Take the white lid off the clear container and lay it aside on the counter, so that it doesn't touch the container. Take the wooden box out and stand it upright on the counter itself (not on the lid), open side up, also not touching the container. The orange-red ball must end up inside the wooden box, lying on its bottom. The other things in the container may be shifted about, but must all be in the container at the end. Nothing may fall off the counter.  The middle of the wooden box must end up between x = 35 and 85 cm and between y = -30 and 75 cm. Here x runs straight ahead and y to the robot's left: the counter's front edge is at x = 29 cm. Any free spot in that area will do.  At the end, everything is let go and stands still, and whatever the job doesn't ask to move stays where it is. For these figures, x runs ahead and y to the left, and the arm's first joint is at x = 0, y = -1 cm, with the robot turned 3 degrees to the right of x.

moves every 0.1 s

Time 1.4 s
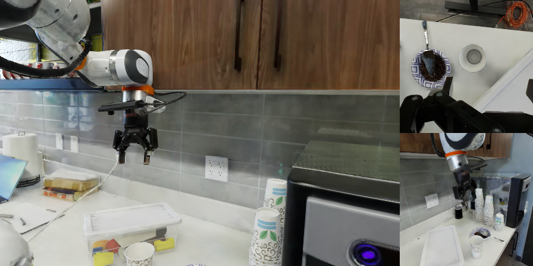C507 R452550426501596473409511539090e423466328

R500513502503505501500
R500526504506509502500
R500540505509514503490
R500549503511517504490
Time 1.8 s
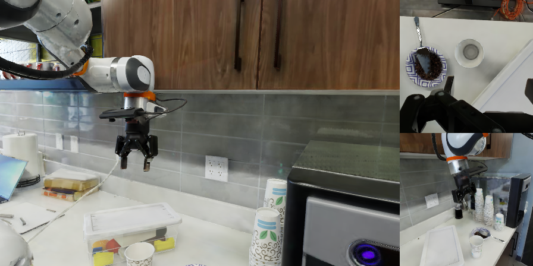C507 R452556429498598479412508546084e423466328

R500544500510516504493
R500543501511517504494
R499542503512518504494
R499535503511516503494
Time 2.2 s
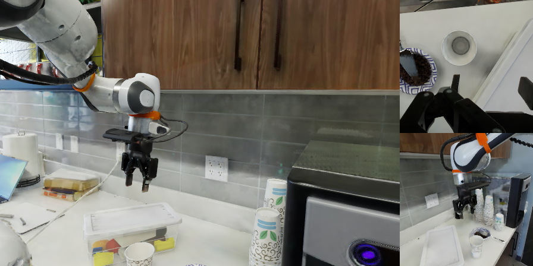C507 R452571431491599490420499560075e424466328

R500536505511517503493
R501538509512518503494
R501533508510516503494
R502536511510517504491
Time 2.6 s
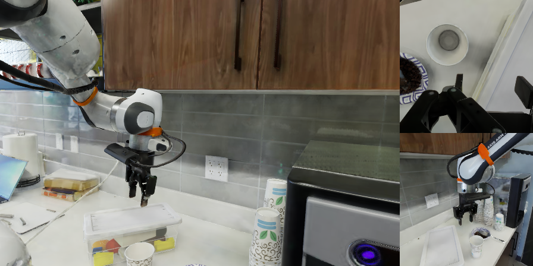C507 R452581434488599502430490571067e424466329

R503537516511518504492
R504532515510516503494
R504530515509515503492
R504526516508513503492
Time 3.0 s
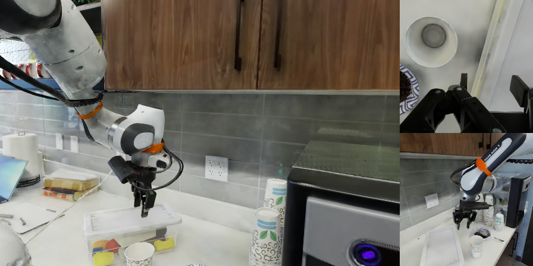C507 R453590439486598513441481578057e426467333

R503522516507512503495
R501519514506511503500
R500515511505509502500
R498512510505507502500
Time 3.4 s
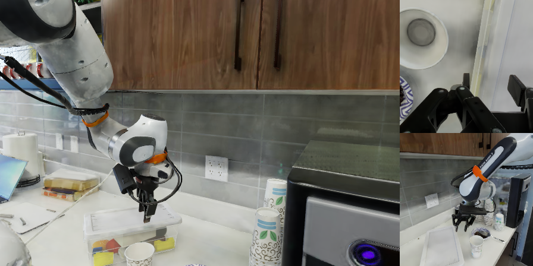C507 R455597444486597521450475583052e429468338

R497509509504506501500
R497508508504505501500
R497508507503505501500
R497508507503505501500
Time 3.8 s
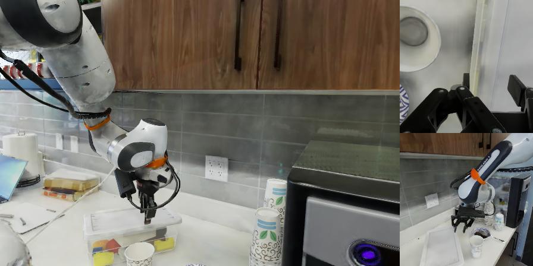C507 R456599446486596525455472584052e430469341

R497508507503504501500
R497506505503503501500
R496504503502502501500
R497502502
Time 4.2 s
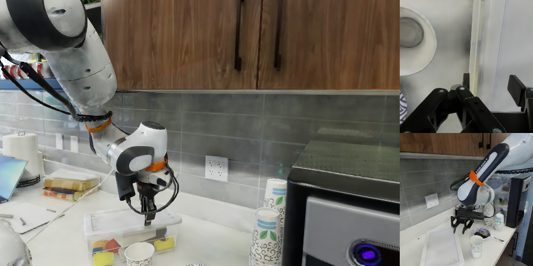C507 R456601447486595526457470585052e431469342

R497500501
R497500502
R497500502
R497500501
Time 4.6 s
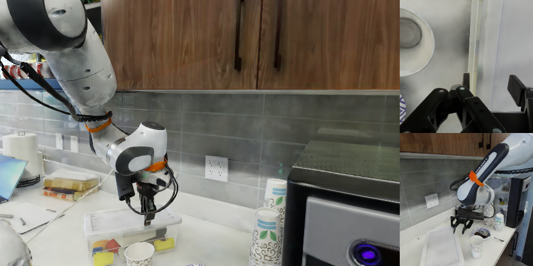C507 R455601448486595527458469585052e431469343

R498500500
hold
hold
hold
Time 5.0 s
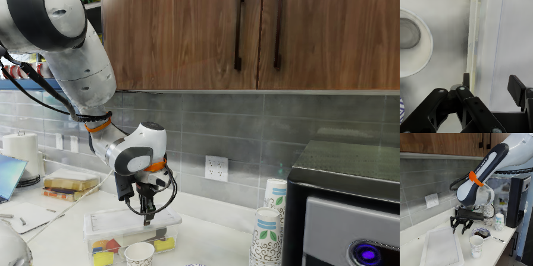C507 R455601448486595528458469585052e431470343

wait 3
R499502501
R499504503
R498506504
R498508505
R497509506
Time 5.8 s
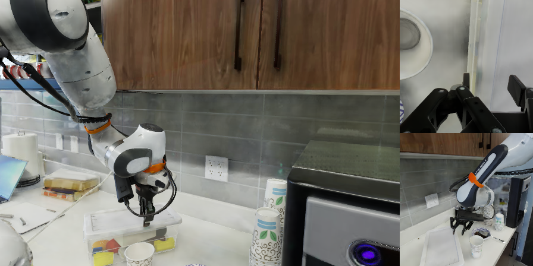C507 R454602448486595528457469585052e431470344

R498508506
R498508507
R498509508
R498508508
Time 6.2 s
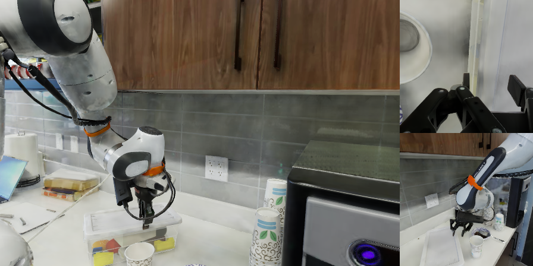C507 R454604448486595527457469585052e432470345

R499508509
R499509509
R499508509
R499508509
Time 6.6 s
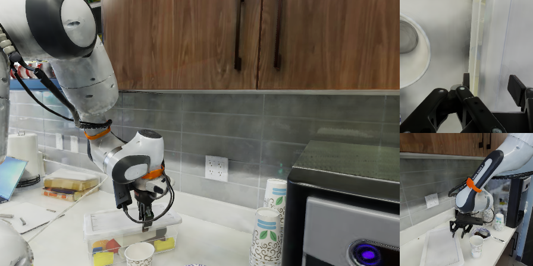C507 R453607449486595527458470585052e433471347

R499509510
R499508510
R499508510
R499509510
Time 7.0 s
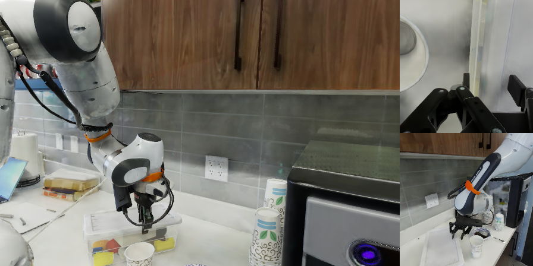C507 R453609450486595527457470585052e433472349

R499508510
R499509510
R499509510
R499508510
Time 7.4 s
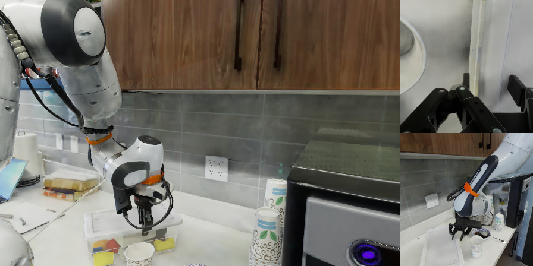C507 R453611451487595527457469585052e434473351

R498510509
R498512509
R500500500500500500500
R500500500
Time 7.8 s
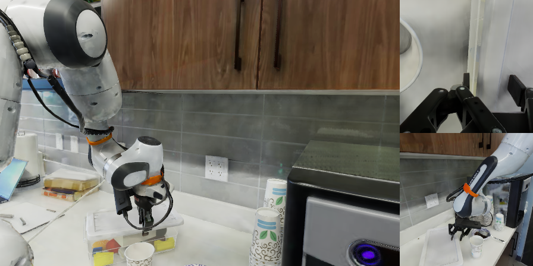C507 R453612451487595528458469585052e435474352

hold
hold
R500499500500500500460
R500497500500500500460
R500498499500500500460
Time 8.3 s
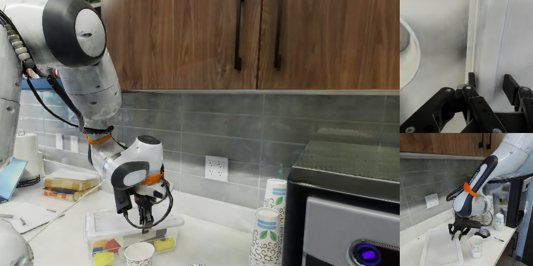C507 R453611452487595529457468585040e434473352

R499501497499500501460
R499503497499500501464
R499503496498500501465
R499503496498499500466
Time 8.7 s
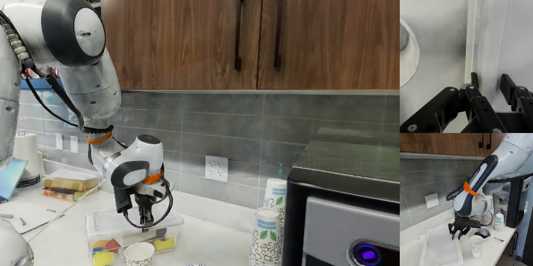C507 R453610452487595529458468585034e434473351

R499503496498499500466
R499503497
R499503497
R499503497
R498503497
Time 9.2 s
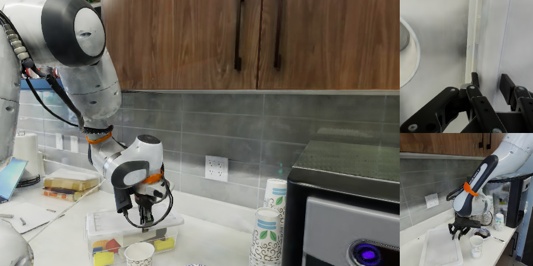C507 R453610452487595529458468585033e434473351

R498488499499500502490
R497474502499500503490
R496461515498501502490
R495452527497502501469
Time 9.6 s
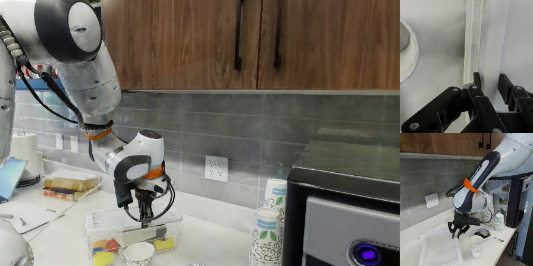C507 R452606453486595527457470585028e433472350

R494459540496503499472
R494468549495504498473
R496479547496505498473
R498488551495505498473
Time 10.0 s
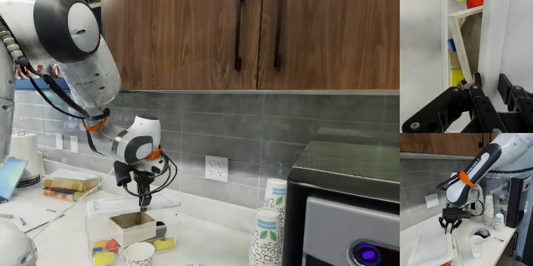C507 R449597463489597522458476587027e433473351

R499495554493505497490
R500497551493504497490
R498498555490505496490
R496498557488505495490
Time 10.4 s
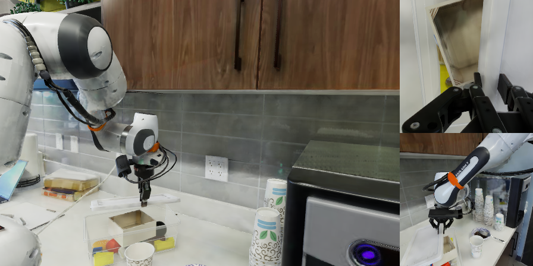C507 R448597473493599512459487590027e434478361

R497496552490505496490
R491499553489504495490
R487503552488504495490
R488503547490504495490
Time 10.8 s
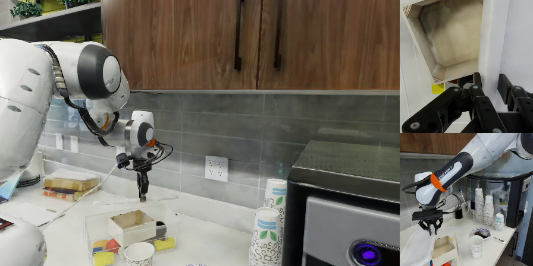C507 R444598484499600498460501592027e433487373

R482508546492502495490
R478513544493501496490
R479512538494500497490
R477516537496499497490
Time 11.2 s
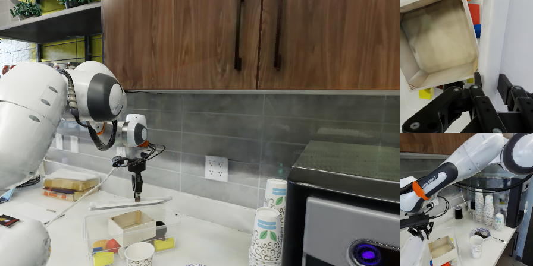C507 R437602491502599490460510591027e430497383

R475518536498497498490
R478516532500497499490
R478520532502494500490
R479523532504492501490
